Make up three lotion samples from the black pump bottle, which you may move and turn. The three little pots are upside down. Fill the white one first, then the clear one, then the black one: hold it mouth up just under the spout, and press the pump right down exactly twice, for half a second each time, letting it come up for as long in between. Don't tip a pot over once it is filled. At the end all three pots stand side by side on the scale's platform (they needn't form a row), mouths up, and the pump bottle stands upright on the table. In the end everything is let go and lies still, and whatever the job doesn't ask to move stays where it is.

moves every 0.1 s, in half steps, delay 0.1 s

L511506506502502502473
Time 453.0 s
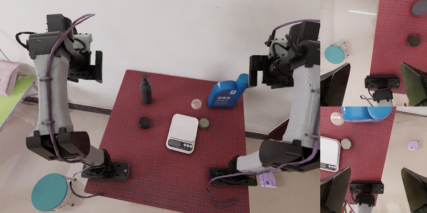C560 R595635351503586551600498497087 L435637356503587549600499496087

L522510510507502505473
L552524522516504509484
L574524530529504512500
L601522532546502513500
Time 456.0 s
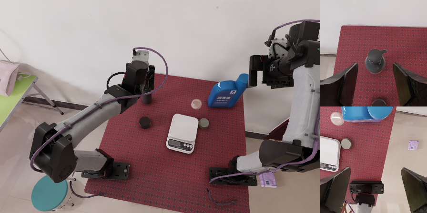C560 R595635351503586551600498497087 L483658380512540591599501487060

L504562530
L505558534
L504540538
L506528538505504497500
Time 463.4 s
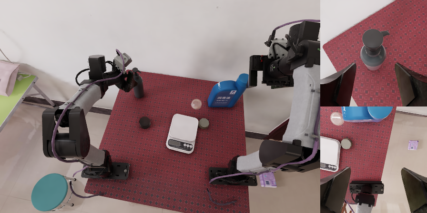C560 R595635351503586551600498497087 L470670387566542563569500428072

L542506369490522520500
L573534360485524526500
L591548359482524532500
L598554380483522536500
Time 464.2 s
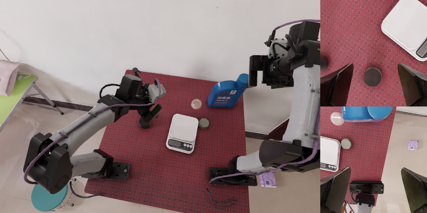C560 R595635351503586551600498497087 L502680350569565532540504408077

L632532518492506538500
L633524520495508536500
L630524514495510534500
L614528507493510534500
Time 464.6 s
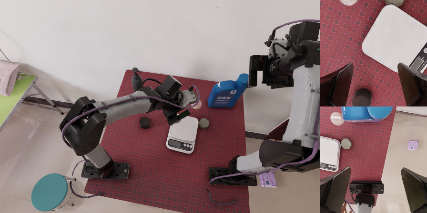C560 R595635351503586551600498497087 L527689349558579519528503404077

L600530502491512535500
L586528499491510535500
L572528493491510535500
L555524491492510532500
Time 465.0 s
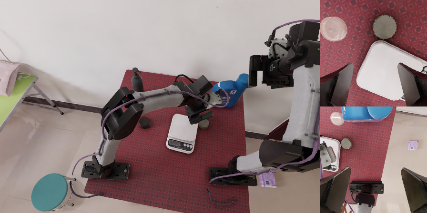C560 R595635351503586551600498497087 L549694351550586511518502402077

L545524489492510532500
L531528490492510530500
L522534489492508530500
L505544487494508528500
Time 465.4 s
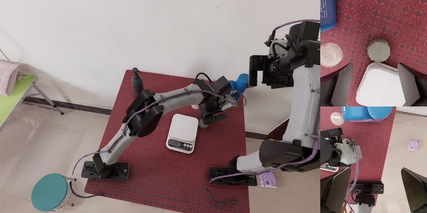C560 R595635351503586551600498497087 L562698351543590505513499401077

L493548487495506526500
L481544488498506521500
L482534491501504516500
L483518495502504512500
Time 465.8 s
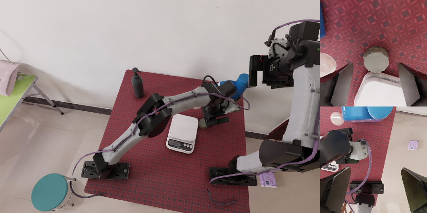C560 R595635351503586551600498497087 L564705350537593501512497401077

L485514495502504512500
L485514495502504512500
L485514497502504512500
L485514497502504512500
L485514497502504510500
L487510497502504510500
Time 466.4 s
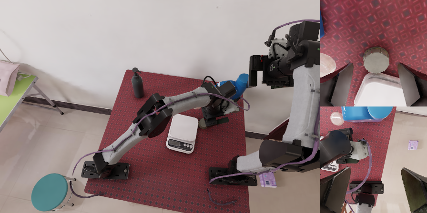C560 R595635351503586551600498497087 L564706350536593501511497401077

L489504498501502506500
L491502498
hold
hold
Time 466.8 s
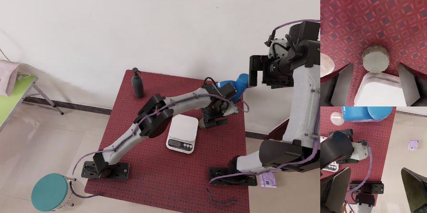C560 R595635351503586551600498497087 L563707349534594501510498400077

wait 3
L500504500
L498510498
L495522497500500502500
L493534495
L500532500
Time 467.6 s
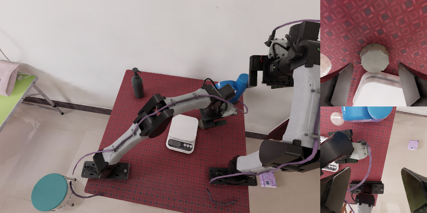C560 R595635351503586551600498497087 L560710348530595500510497401077

L509530502
L516516507505500493500
L520508508506500491500
L518504509505500493500
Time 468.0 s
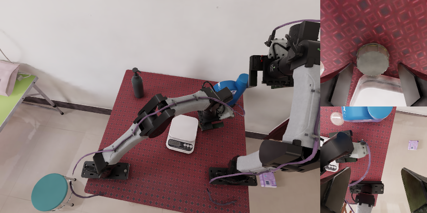C560 R595635351503586551600498497087 L559713348529596499510496401077

L516504507505500493500
L515502505503500493500
L515502505503500493500
L511502504503500495464
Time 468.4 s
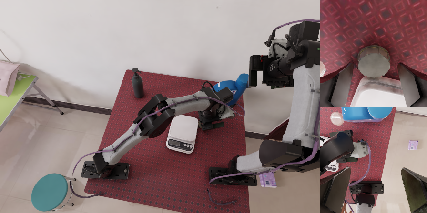C560 R595635351503586551600498497087 L560713348530595500510497401077

L507504503502500498464
L502504502502500498478
L502502500500500500489
L502502500500500500489
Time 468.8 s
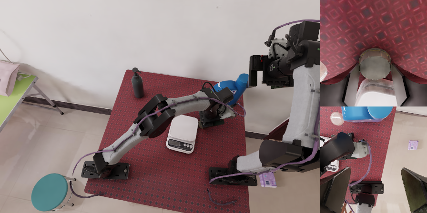C560 R595635351503586551600498497087 L561713348531595501510498400053

L502502500500500500489
L504492499
L504480499
L508454500
L510428500502500498490
R488504509500500510493 L500410502501498494490
R473508516498500521493 L482406500501496494490
R440520537498502547495 L462408502502494489490
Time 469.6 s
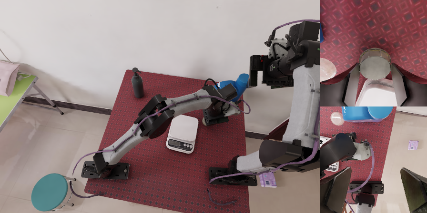C560 R595635351502586551600499498083 L565708350536593503509500400053

R411528555498504570500 L455396511506490480490
R377534576497506597500 L457384519512488467490
R353536590497508615500 L471380539517486454490
R344530597498508621500 L469384545518484449490
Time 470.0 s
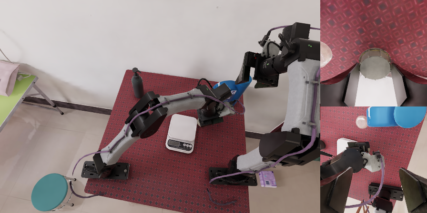C560 R584641359477584548596529495080 L556703348537593505511501401053

R343518600501508622500 L475386548521486443490
R353500592505506613500 L473380548523486434490
R368488584507506605500 L470368551526484427490
R386478562509504592500 L461352559530482418490
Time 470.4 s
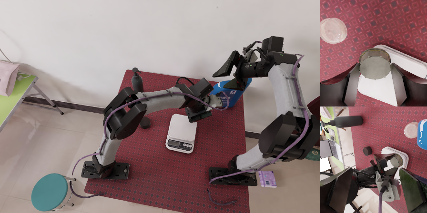C560 R563651370440564548567573486080 L545696352551584515519505402053

R398472541509502582500 L458338566535480411490
R411464512511500573500 L449326568537480404490
R418454490514500567500 L440318567543482399490
R425442471516500560500 L434310567546482395490
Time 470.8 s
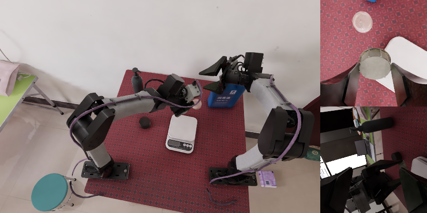C560 R548658375423541549535591479080 L531684360572561532535508407053

R427432462520500557500 L427304564548484394490
R430432459522500555500 L438306556549488400490
R432438457522500555500 L444310544548490408490
R434440467520504549500 L464330526544498428490
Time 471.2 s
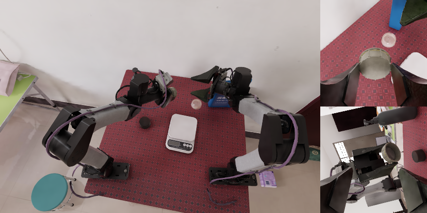C560 R537659368416520551510597478080 L516671371582523552552504415053

R434442479518506547500 L474346512539500441490
R441448500514508538500 L490370500532504459490
R447456511511510532500 L495396495525506470490
R461458520511510522500 L496418493520506479490
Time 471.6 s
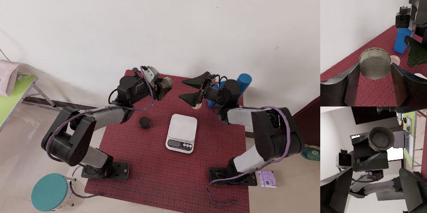C560 R524656364413502550492598481080 L513658374583497556556501417053

R472462522510510516500 L494430493517504484490
R486468521508508511500 L494438493514504489490
R494466520510508508500 L494444493512504489490
R497470515510506508500 L495448495512502491490
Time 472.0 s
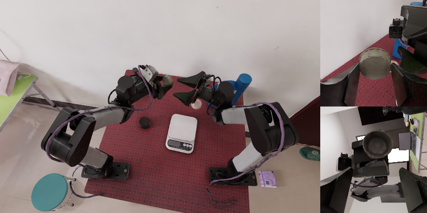C560 R521655365414499551488598482080 L513655374583494555555501417053

R496472511507504507500 L497460496509502494490
R496474509507504507500 L500476500505500497490
R496476509507502507500 L500488502
R497478507507502505500 L501494504
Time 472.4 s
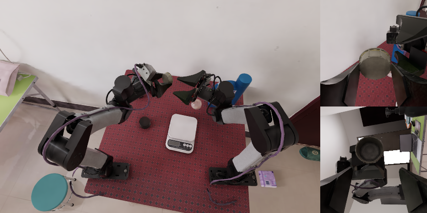C560 R520654366415497553486598484080 L512650373584489554554503416053

R499486506 L501494504
R500492502 L501494504
L501494504
L501496504
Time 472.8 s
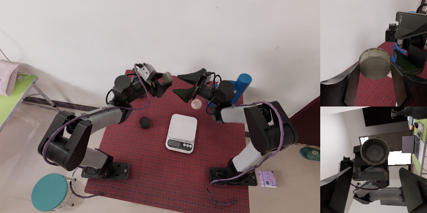C560 R520652367416494553485598486080 L512649373584488554554503416053

hold
hold
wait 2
R491498506
R482498512
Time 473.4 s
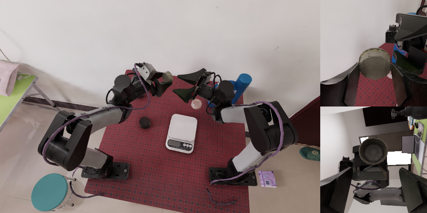C560 R520652367416494553484598486080 L512649373584488553554503416053

R464496526
R452502536496502499500
R451508541493504497500
R456514542491506496500
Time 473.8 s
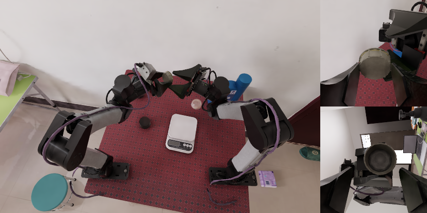C560 R514648370415490551483598490080 L512649373584488553554503416053

R474520532491506496500
R490526522491506496500
R500528512493506493500
R502526510493504493500
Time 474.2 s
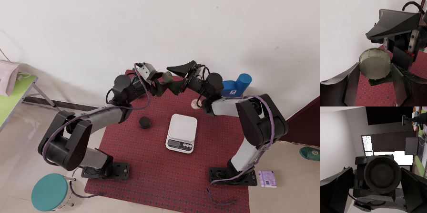C560 R509647373416490553482598489080 L512649373584488553554503416053

R502526508493502493500
R501524506495502495500
R501520506495502495460
R501516504497502496460
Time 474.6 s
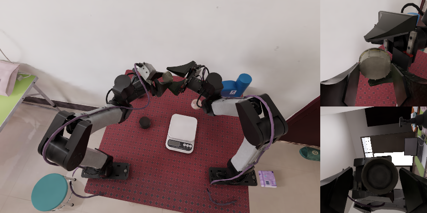C560 R509648374416492553483598487073 L512649373584488553554503416053

R500512502497500496475
R502506502500500498486 L500506500
R502506502500500498486 L500506500
R502506502500500498486 L500506500
R500506500 L498506500498500500521
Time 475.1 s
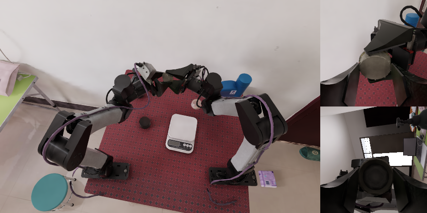C560 R509649374416493554484598487055 L512648374584488553554504416053

R500506500 L498504500498500500521
L500504500500500500516
L500504500
R502492498 L500504500
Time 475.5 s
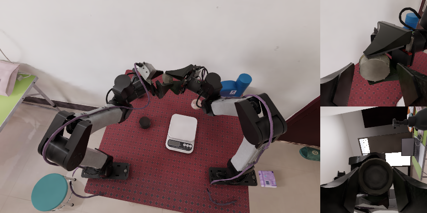C560 R509651374416495554485598486055 L512648374583488554554503416073

R499492496 L500504500
R504494499 L493502495
R509494502 L486500491
R510500508509498496490 L467498486496500503500
R509506512516496489490 L447496482495498505500
R497514515535490472490 L425500491486494513460
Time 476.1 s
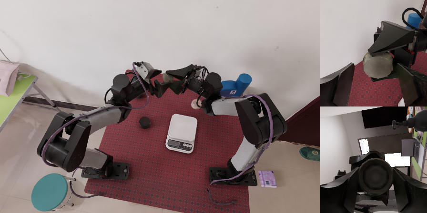C560 R510652375416496554486598487055 L509647374582488556557504418073

R482516514550484457490 L414510501480492521460
R466526511569478441490 L406526528468488531460
R457540507579474429490 L401526547461484539467
R450556504585474419490 L403530555459484541474
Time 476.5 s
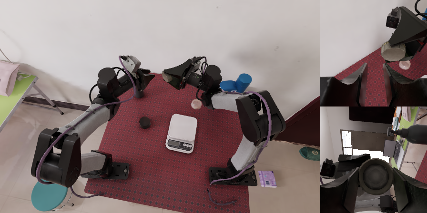C560 R508652379413499550506599512055 L493645379576498565565503424017

R445566499587472415490 L407546552455484540494
R442574494586470411490 L429574541454490534500
R444576497588472410490 L447584531457492527500
R452578504588476410490 L474574513469498519500
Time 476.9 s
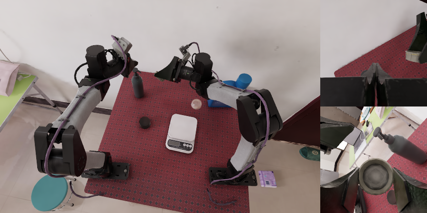C560 R499657380410513541536575556055 L478645390566520573573504432000

R457578511588478410490 L489552506482500512500
R459570517578482421490 L496530501491502508500
R459558521569484429490 L496516501495502505500
R462542522552490446490 L498512500
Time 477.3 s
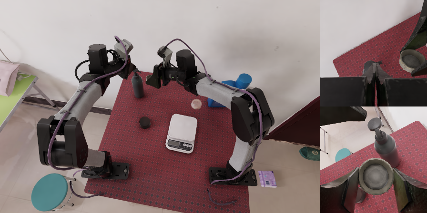C560 R490666381413531540548528583055 L476653391563531571574502433000

R464528524537494462490 L500510502
R471514520522498477490 L500508502
R479504517514500487490 L500508502
R488500509507500493490 L500506502
